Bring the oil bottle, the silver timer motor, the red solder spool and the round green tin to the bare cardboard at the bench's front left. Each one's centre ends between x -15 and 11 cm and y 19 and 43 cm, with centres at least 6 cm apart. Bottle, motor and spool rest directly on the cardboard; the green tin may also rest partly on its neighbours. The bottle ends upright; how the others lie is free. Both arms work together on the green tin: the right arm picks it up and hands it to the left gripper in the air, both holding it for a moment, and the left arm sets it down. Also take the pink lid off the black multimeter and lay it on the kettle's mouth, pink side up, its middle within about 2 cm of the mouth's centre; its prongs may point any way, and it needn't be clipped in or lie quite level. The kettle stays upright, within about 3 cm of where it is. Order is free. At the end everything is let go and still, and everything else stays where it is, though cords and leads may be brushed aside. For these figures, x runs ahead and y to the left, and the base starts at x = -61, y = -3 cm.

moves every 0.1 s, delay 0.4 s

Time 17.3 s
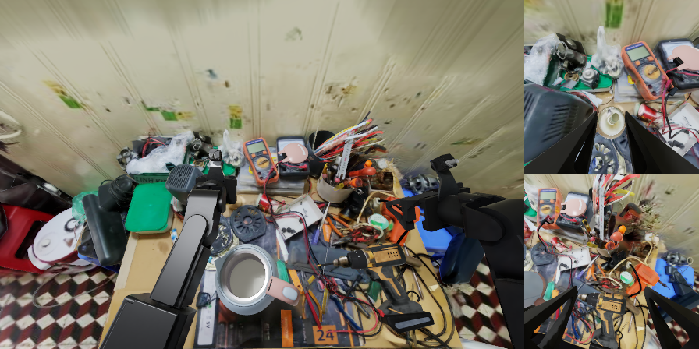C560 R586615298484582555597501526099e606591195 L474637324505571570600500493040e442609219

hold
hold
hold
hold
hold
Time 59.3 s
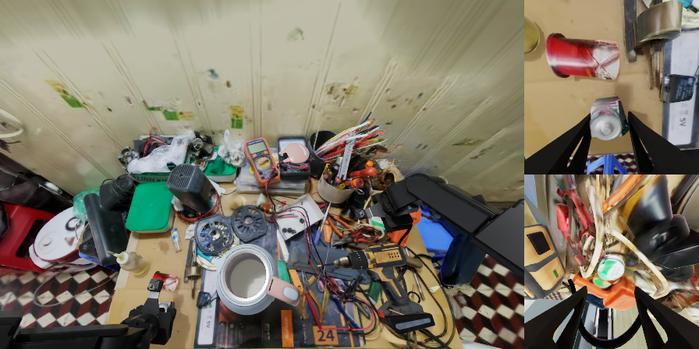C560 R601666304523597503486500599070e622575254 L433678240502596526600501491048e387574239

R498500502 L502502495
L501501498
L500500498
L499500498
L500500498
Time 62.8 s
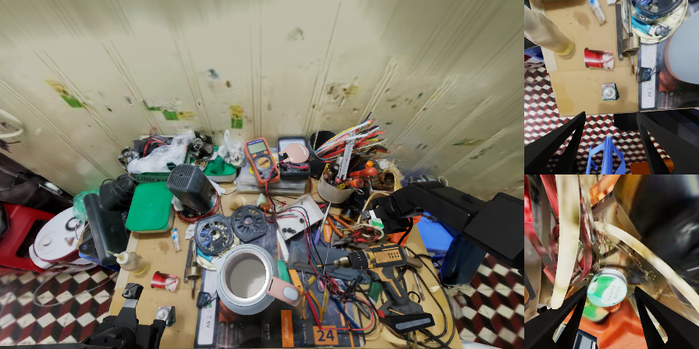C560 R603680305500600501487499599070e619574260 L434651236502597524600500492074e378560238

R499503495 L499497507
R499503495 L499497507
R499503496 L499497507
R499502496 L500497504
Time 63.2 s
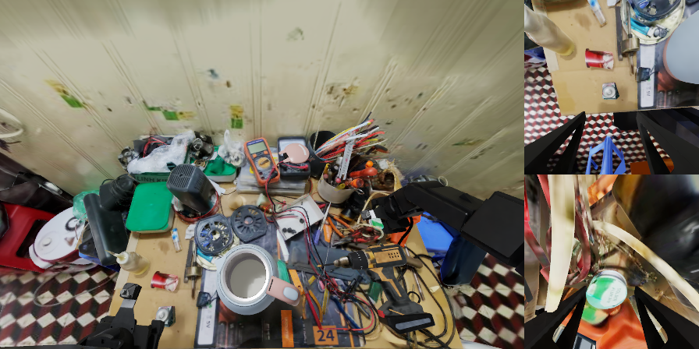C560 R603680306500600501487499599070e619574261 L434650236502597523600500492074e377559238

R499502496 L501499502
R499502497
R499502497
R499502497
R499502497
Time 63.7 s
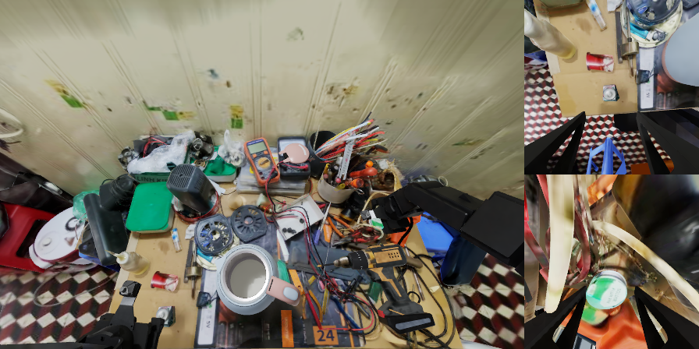C560 R603680306500600501487499599070e619574261 L434650237502597525600500492074e377559238

R499501497
R500501498
R500501498
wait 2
R500501499500500500460
R500500499500500500460
R500499502501500500460
R500499502501500500460
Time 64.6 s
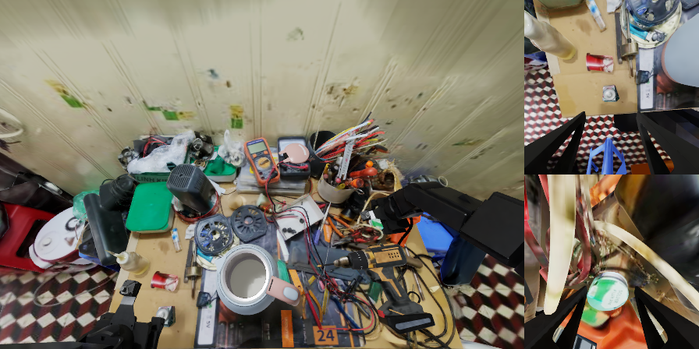C560 R603681305500600500487500599070e619574261 L434650237502597525600500492074e377559238

R500499502501500501460
R500499502501500501460
R500492503501500499490
R500486504501500497490
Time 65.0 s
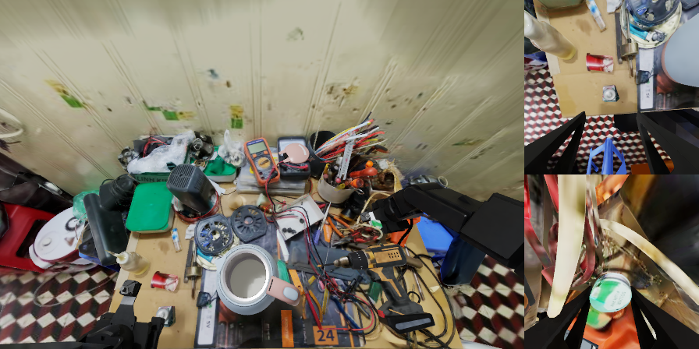C560 R603681304500600500487500599055e619574261 L434650237502597525600500492074e377559238

R500479505501500497490
R501474512503500498490
R503462515504500498490
R503453513504501499490
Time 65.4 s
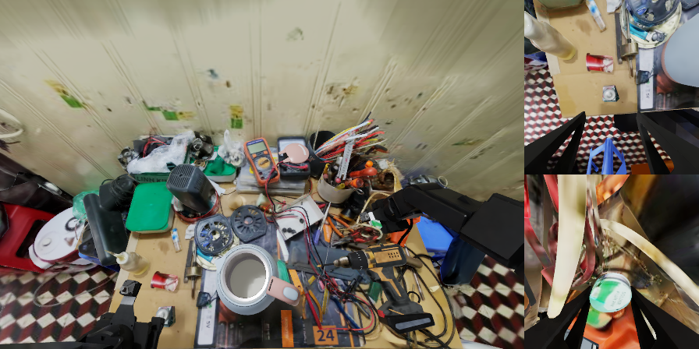C560 R601680302503600498486502599055e619574260 L434650237502597525600500492074e377559238

R499444513504500502490
R496439511504500504490
R497448513505500503490
R501459512504499502490
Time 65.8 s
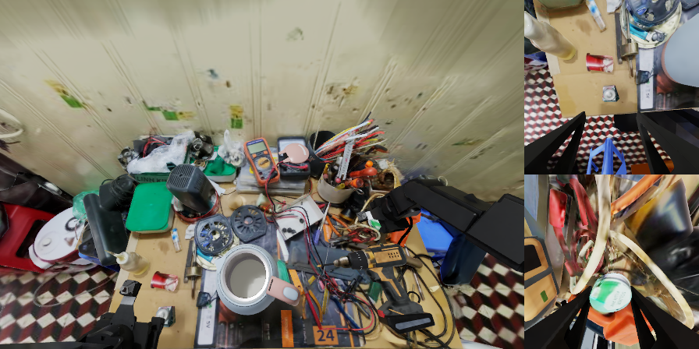C560 R599671302504600497487503599055e622572257 L434650237502597525600500492074e377559238

R504476509503500501490
R508485510504500499490
R511489508503501498490
R511490507503501499490
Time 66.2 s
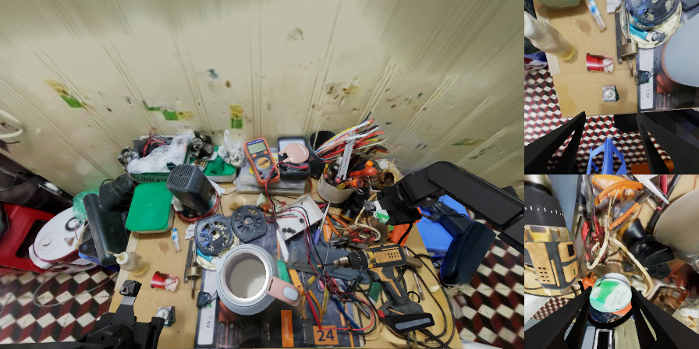C560 R595655303499600497486503599055e628568252 L434650237502597525600500492074e377559238

R511490508
R512490508503501498490
R509492508
R502495505
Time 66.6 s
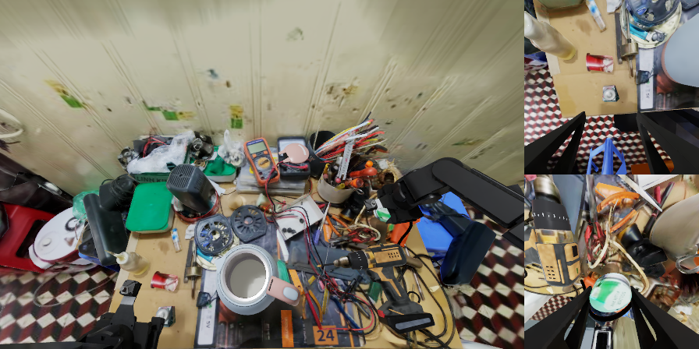C560 R594654303498600498486502599055e629567252 L434650237502597525600500492074e377559238

R500497504
R501497504
R502498503
R502498503
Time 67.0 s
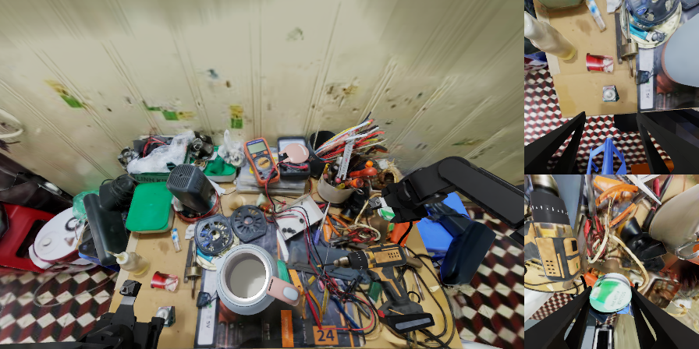C560 R596652303499600499486501599055e630566251 L434650237502597525600500492074e377559238

R501499502
hold
hold
hold
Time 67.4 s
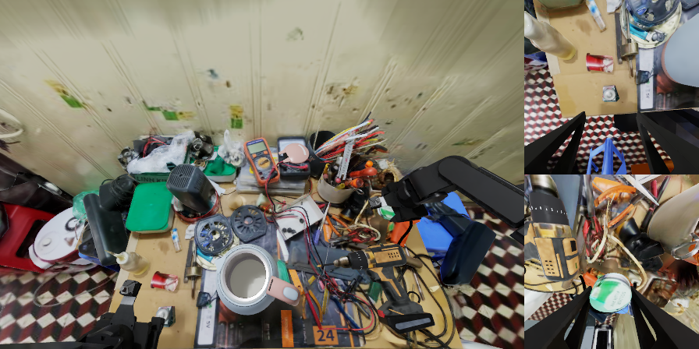C560 R597652304499600500487500599055e630566251 L434650237502597525600500492074e377559238

R495492498500500504490 L500493505500499496500
R490484496500501507490 L501486510500499492500
R486473493501502511490 L497473521500498489500
R482468490501502514490 L499466526500498485500
R480467485501502515490 L499461534503498484500
R477466485501502515490 L498462533502497484500
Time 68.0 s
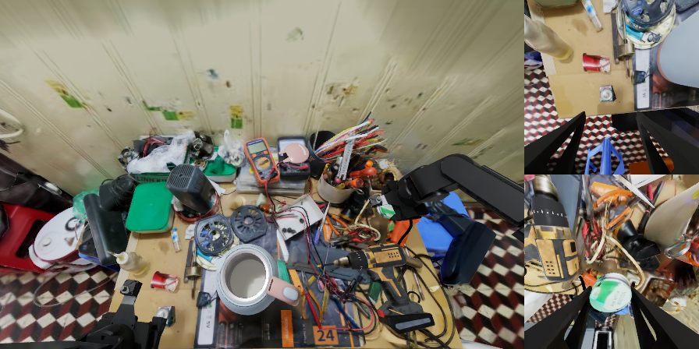C560 R595648305494600501488498599055e631564250 L435648238508597524599494491074e375553238

R475469486501502515490 L500463532502497483500
R473471488501502516490 L500465534503497484500
R469476489501502517490 L501471533502497485500
R468479490501502516490 L503475533502498485500
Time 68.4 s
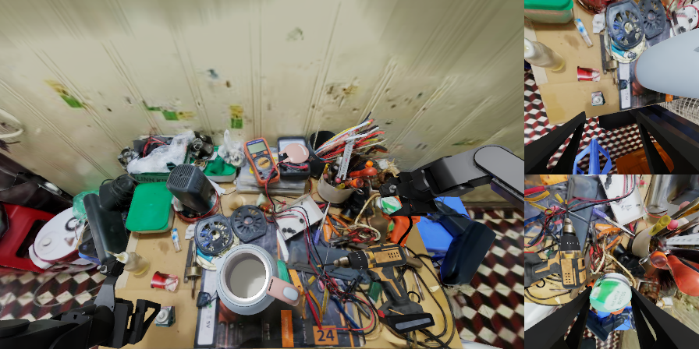C560 R585632302469595504495494600055e636559244 L437632248536591522593465494074e369534237

R465483490500502516490 L506479531502497485509
R466486492501502515490 L507482529502497486509
R475493493500501511490 L503490520502498492506
R471495493499501512490 L506492521502498492500
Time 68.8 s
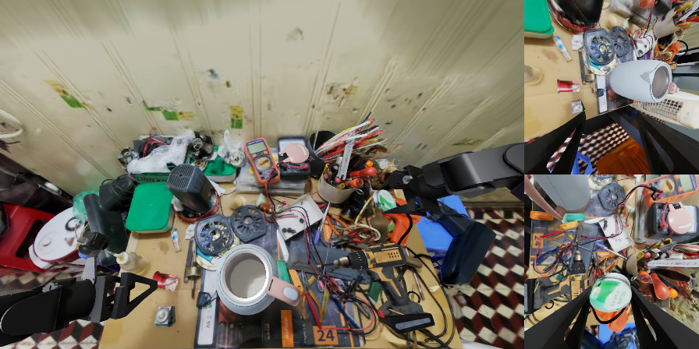C560 R574622300450586508501491600055e638558239 L442620257556580523582443496074e367523235

R460493495500502516490e492516498 L515489522500498486500
R464496493500500513490 L513492521502498490500
R465497491499499512490 L513495520502498490500
R461496494499502515490 L519491520501498486500
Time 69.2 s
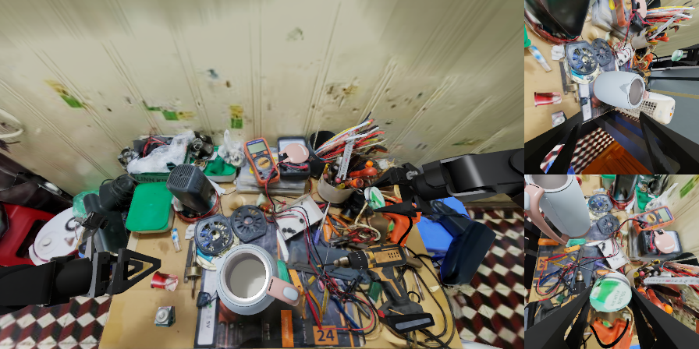C560 R566616300437577512506490599055e638559237 L445614264568569524572430498082e367522235

R464497493499501513490 L516495519502499490500
R463496492499500513490 L517495519501499489500
R462493496500502515490 L520493521500498486500
R465495495499501513490 L517496519502498490500
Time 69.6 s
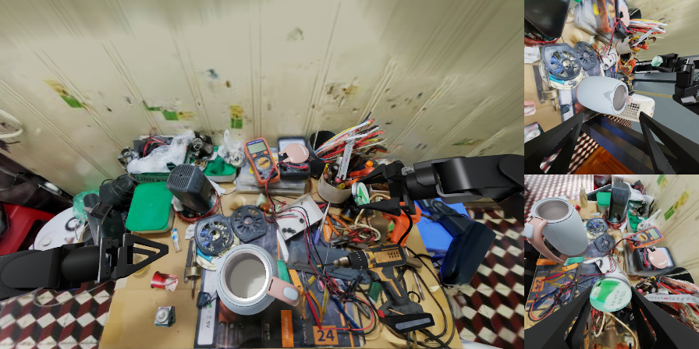C560 R554613301426565516512489599055e635564237 L453610270580555526557418499082e368526237

R464496492499500513490 L518495519502498489500
R462493496500502516490 L520492521501497486500
R466496494499501513490 L518497518501498489500
R465496492499501513490 L519495517501499488500
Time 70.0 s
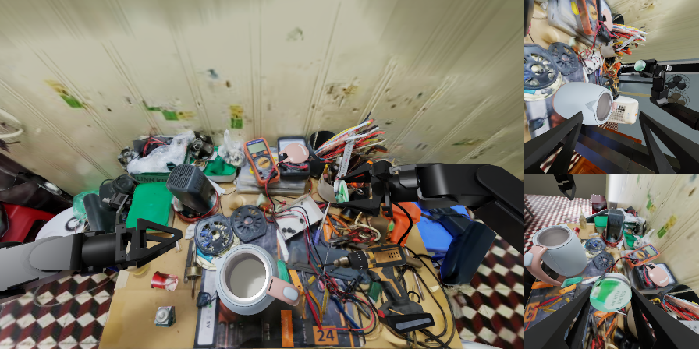C560 R542610300416552518515491598055e630571236 L461608275587541526543410499082e370534241

R463493496500502515490 L520493521500498486500
R466495493499501513490 L518497518500498490500
R467496494499501512490 L522496518501498490500
R469496495500502512490 L524493521501497488500
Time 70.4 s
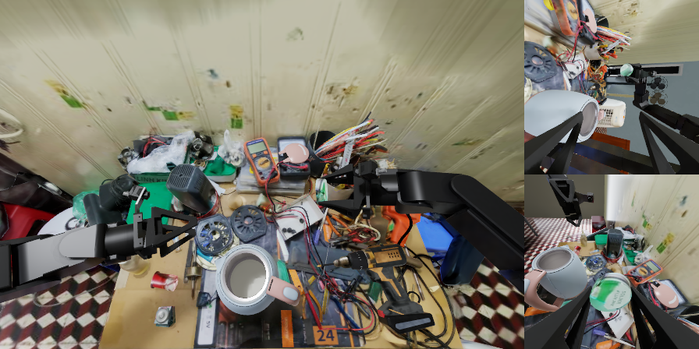C560 R532607301410537522520492598055e624579235 L469604281593524528525403500082e373543245

R467495494499501513490 L527494522501498488500
R469497494498501511490 L527495518501499492500
R476499496499501509490 L521498516501498497500
R478500495499501508490 L519497515501498498500
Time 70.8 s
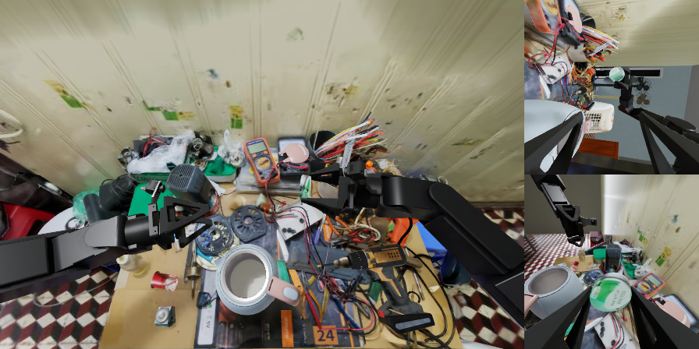C560 R521604301405521525524494597055e618586234 L478603287595509530510400501082e377552249

R481503495498501506490 L517496512e510516502
R484503494498500506490 L514496511501499498500e508514499
R487504495498500504490 L508496507501499497500
R488505495497500503490 L507504499
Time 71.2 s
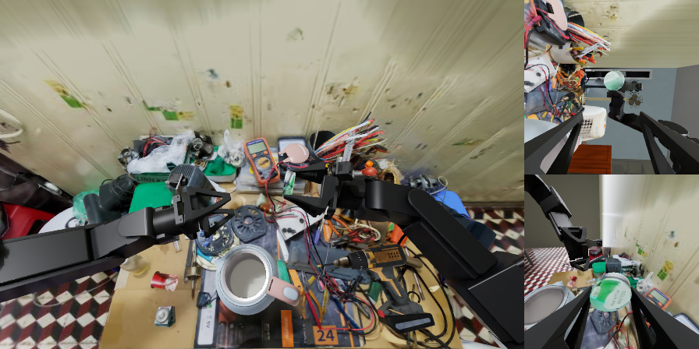C560 R513600301404509527527495596055e611592234 L488602291595502530502400501082e382560253

R488504494497500504490 L506505501
R487503494498500504490 L507504502
R487504494498500504490 L507502503
R487503495498500504490 L507502504e505511495
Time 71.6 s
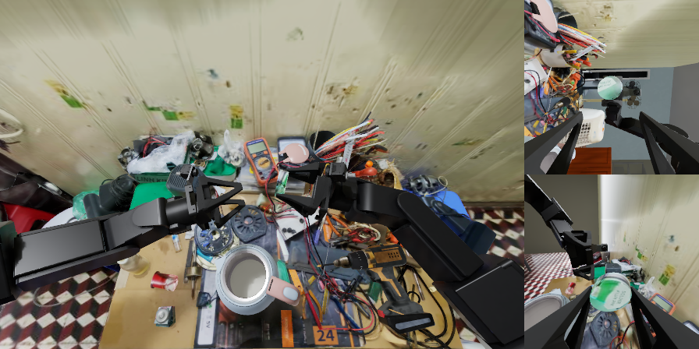C560 R510600301404504528527496596055e608594233 L492600294595500530500400498082e385563255

R488504495498500503490 L507501504e505511494
R490504494498500503490 L504500502
R492505494497500502490 L501503499
R493505494497499501490 L500503499
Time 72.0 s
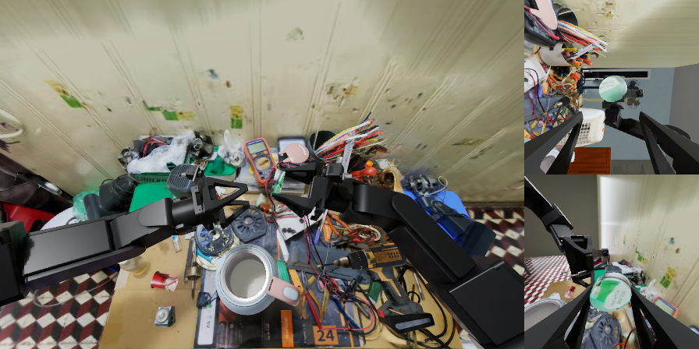C560 R508599302404501528528497596055e606595233 L495600295596501529502400499082e386565255

R493504495 L500503499
R493503496 L500503499
R493503496 L500503499
R495502496 L500502500
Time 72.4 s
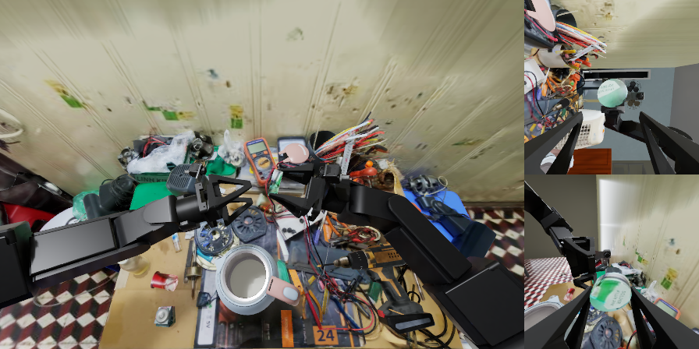C560 R507599301404500529529497596055e605596233 L496600296595500530501400498082e387567255

R497502497
R499502498
hold
hold
